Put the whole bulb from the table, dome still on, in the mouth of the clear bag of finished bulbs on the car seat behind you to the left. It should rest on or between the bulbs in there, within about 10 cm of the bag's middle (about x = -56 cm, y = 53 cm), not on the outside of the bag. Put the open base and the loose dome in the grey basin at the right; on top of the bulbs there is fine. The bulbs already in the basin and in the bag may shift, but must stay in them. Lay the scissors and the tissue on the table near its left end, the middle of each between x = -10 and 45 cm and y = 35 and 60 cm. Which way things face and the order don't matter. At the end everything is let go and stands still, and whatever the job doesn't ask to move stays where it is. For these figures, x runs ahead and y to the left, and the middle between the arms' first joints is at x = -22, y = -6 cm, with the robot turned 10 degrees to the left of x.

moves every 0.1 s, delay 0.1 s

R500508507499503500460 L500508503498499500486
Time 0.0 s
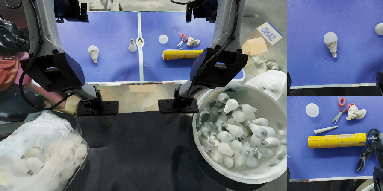C566 R563606385500588548600500499099 L435605377501588548600499500098

R501516514498505501460 L499515505495498499486
R502534529496511501460 L497532511490495499492
R503549542494516502478 L497546515486493498500
R504559553493521502487 L497559520483491498500
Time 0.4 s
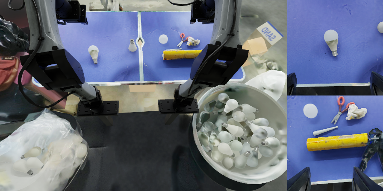C566 R563615391502590544600501493040 L434612379501591541600498503085

R506561558494524502500 L495564522481489498500
R507560560496526501500 L495565523481488498500
R507559560496526501500 L494566523481487498500
R507561557496527500500 L495567519482487498500
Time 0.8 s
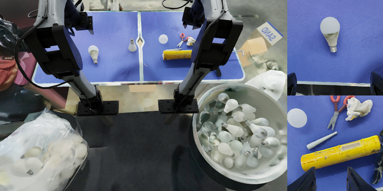C566 R564636408508594532596501472038 L433633386501598519599496513085

R508562555496527500500 L496568516482488499500
R508559548499521500500 L498562511488492500500
R509557540502516499500 L499557508494495501500
R508544527503510499500 L500542504498497501500
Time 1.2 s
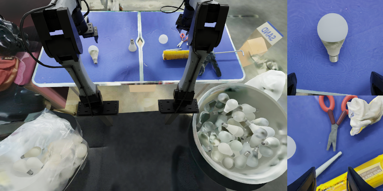C566 R566659423513596523588500453038 L433654391502600504597497523085

R507534519503507498500 L500530504
R506520509502504498500 L500517505
R504512504500503498500 L501510501
R503508500 L501506498
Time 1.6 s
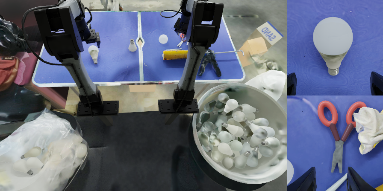C566 R567666428514595527586501450038 L432660393501600507597497524085

R503507498 L502506495
R503508497498502499500 L502506493496500500500
R503508496497502499500 L502506493496500500500
R502507496 L502505493496500500500
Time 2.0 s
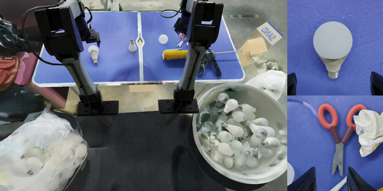C566 R568667428515595527586501449038 L432660393501600507597498524085

R501506496 L502504494497500500500
R501503497 L501502495
R500500497 L501501496
R500500497
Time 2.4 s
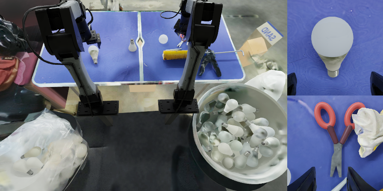C566 R568668428516595525585500448038 L433661392501600505597498524085

R500500498
hold
hold
hold
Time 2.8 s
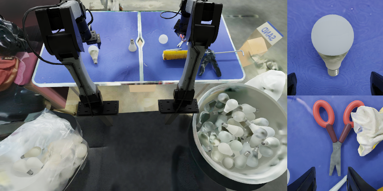C566 R568668427516596524585499448038 L433662392501600504597498524085

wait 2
R503506499497500502500 L499505502
R507514498494500504500 L499511503
R509526501494500505500 L498521505
R510534505495500505500 L497530508
R506530507498499504500 L496532509
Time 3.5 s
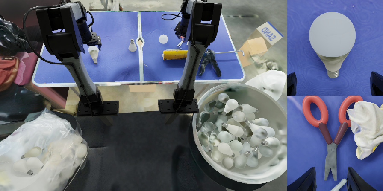C566 R571675425514598517584497446038 L433666391501600503597498524085

R501524511501498503500 L496529510
R499512512504498502500 L496522511503501501500
R499506511504498502500 L495517511504501501500
R498505507503498502500 L496511510503501501500
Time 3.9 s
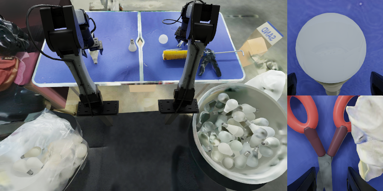C566 R572681427513598516584497446038 L433674392501600502597498524085

R498507504502498502500 L496507507
R498506503501498502500 L497504506
R498506502 L497503505
R498505502500498502495 L497503504502501500495
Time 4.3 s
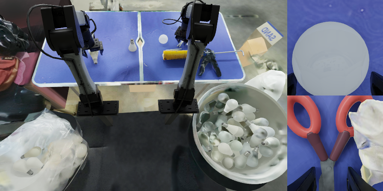C566 R572682428513598517584498446038 L432676393501600503597498524085

R498505502500498502495 L497503503501501500495
R498505502500498502490 L498503502501500500490
R499505501500498502490 L499502502500500500490
R500504500500499501490 L499501501500500500490
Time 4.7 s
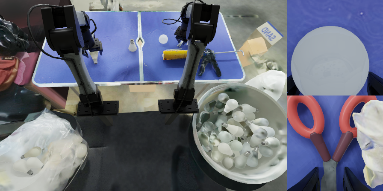C566 R571682428511598518585500447025 L432676394501600504597498523072

R501504499499500500490 L499500501500500500490
R502504499499500500490 L499499501501500500490
R501504498499500500491 L499498501501500500490
R501504498499500500491 L500499501500500500490
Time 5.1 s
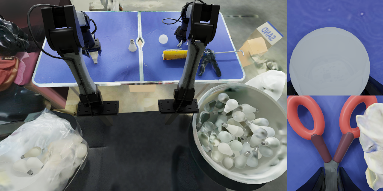C566 R571682429511598519585501448018 L432677394501600504597498523058

R501504498499501500495 L500499500500500500490
R501504498499501500495 L500499500500500500490
R501504498499501500495 L500499500500500500495
R501504498499501500505 L500499500500500500495
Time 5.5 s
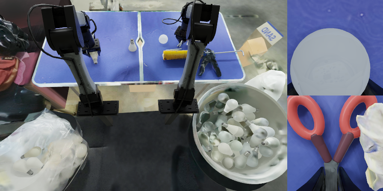C566 R571682429511598519585501448018 L432677394501600504597498523054

R501504498 L500499500500500500495
R501504498 L500499500500500500505
R501504498
R501504498
R501504498
R501504498
R501504498
R501504498
R494502503 L500492500500498500500
R487500509 L500486500500496500500
R480497514 L497473499501492500500
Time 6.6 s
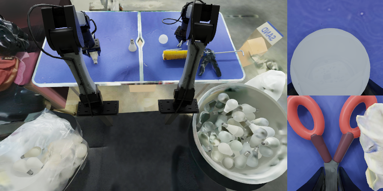C566 R571682430511598519585500448018 L432676393501600503597499523054

R475493517 L494461499502489501500
R474474514501496500500 L483451491503485502500
R477455510503491501500 L473444484504482502500
R476432505506486502500 L461452474503480502500
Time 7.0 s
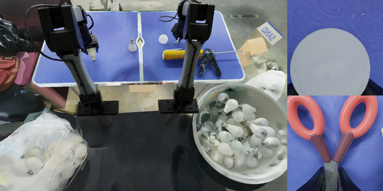C566 R565680435510598518587500451018 L429665392500600504594498534054

R472413504510481503500 L455461468501480502500
R452411496513478503500 L453475464500481502500
R431416490515475504500 L453482464500482502500
R414436482515474504500 L452487465501483503500
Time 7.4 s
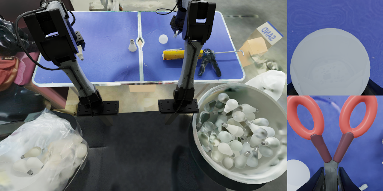C566 R555662435505596527594504467018 L413657382498600504584499555054

R409459476512474504500 L452491465502484503500
R412475475512476504500 L453494464502485503500
R416478480514478505500 L454496463502486503500
R416474483516479506500 L455497463502486503500
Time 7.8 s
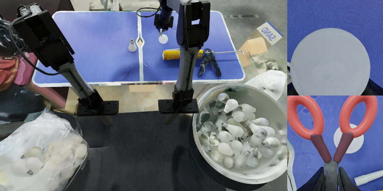C566 R526659425495595530600507495018 L397655370496600504571500571054

R415469486519479507500 L455498463502486504500
R413467487519478508500 L456499462502486504500
R413469485519478508500 L456500462502486504500
R413469485518479509500 L457502460502486504500
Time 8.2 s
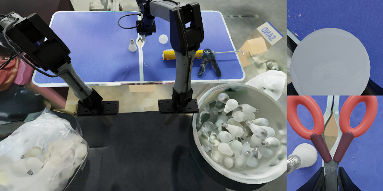C566 R499659418484592536597509521018 L383655357494600504556500583054

R414470483517479509500 L457504460502486504500
R414471484517479509500 L457506460502486504500
R413474484516479509500 L456507460502486504500
R411476486516479508500 L457506459502486504500
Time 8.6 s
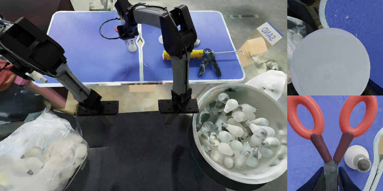C566 R472657409470587539589511545018 L371658341493600502540501592054

R410476487516479508500 L456505459502485505500
R410474486516479509500 L458506457502485505500
R411473485516479509500 L459506456502485505500
R410473484516479509500 L461507455502485505500
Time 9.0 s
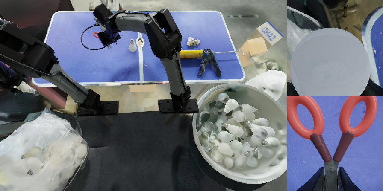C566 R445658402458582537575509565018 L360660326491600501522501598054

R410475483515478509500 L461507454502485505500
R410482484515478509500 L463508453502485505500
R412487484514478509500 L463509452502485504500
R422505491511482508500 L464509452502485504500
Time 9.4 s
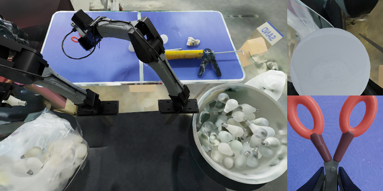C566 R418660397446576535558503582018 L350663309489599499503501600054

R431520496509487507500 L465509452502485504500
R451527501505492505500 L470508459502486504500
R465528503503495505500 L474508464502488504500
R480515501502497504500 L480506476502490503500
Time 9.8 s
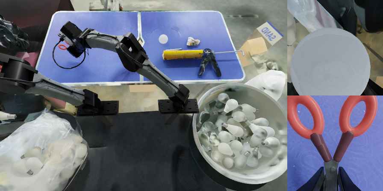C566 R401676398442574533549499587018 L341666293487599497488501599054

R484499500503498506500 L484504483502493503500
R489495498502498505500 L489503493502495502500
R491495497501499504500 L492502499502497502500
R492496496501499503500 L494501501502498502500
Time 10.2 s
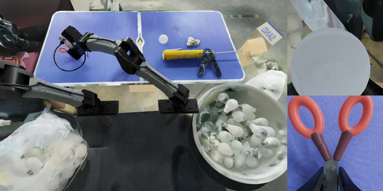C566 R399677399440572534549499587018 L338667289486599497483501599054

R493496496500499503500 L494501502502498502500
R493496496500499503524 L495501502502499502500
R493496496500499503524 L495502502
R494495496500499503515 L495502502
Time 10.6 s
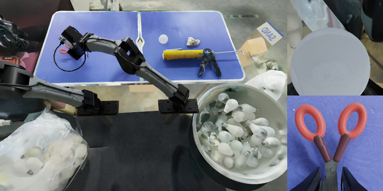C566 R399678399440572534549499587040 L338667289485599498482500598054

R493490496501499503500 L496502501
R494488497501499503500 L496501500
R495489498 L497499500
R497490500 L498498499
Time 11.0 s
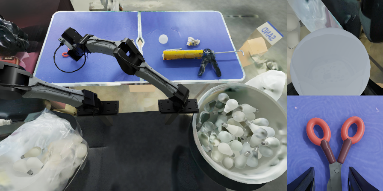C566 R398679397439572533547500588041 L337668289485599499482499598054

R498490502 L499499499
R499490502
R499491502
R499491502
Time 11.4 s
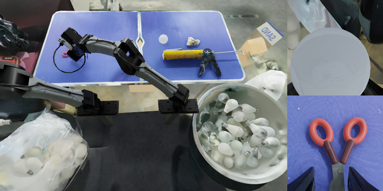C566 R398678397438571533547500588041 L337668289484599499482498598054

R499492502
R499492502
R500494502
R501495501
R501496501
